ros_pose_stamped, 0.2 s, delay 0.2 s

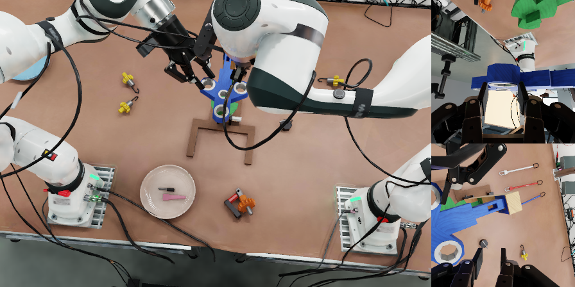R 226 -30 500, 44 -12 -89, 83 -32 45, 28. L 189 75 456, -45 -64 -63, 84 -54 -4, 42. Camera -283 21 1153, 39 2 -92, 8 -100 1
right_pose: {position: {x: 0.2264, y: -0.0297, z: 0.4998}, orientation: {x: 0.800, y: 0.553, z: 0.150, w: 0.179}}
right_gripper: {position: 0.0277}
left_pose: {position: {x: 0.1886, y: 0.0754, z: 0.4565}, orientation: {x: 0.789, y: 0.439, z: -0.387, w: 0.188}}
left_gripper: {position: 0.0416}

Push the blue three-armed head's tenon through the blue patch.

right_gripper: {position: 0.0271}
left_pose: {position: {x: 0.1937, y: 0.0714, z: 0.4548}, orientation: {x: 0.788, y: 0.438, z: -0.390, w: 0.186}}
left_gripper: {position: 0.0012}
